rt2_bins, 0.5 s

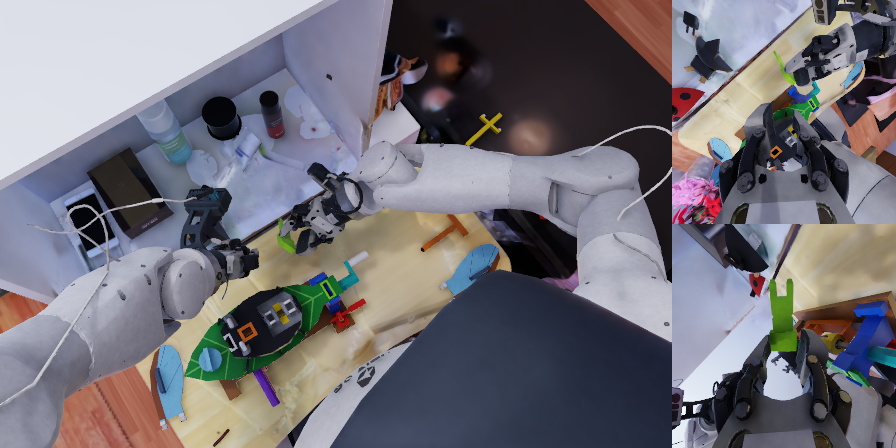R 418 -53 133, 20 76 -62, -71 -33 -62, 36. L 406 30 237, 15 -50 -85, -59 -74 33, 23. Camera 131 39 1150, 25 -17 -95, -57 -82 0

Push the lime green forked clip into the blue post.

0 136 144 141 140 162 72 255 133 119 112 123 148 197 206
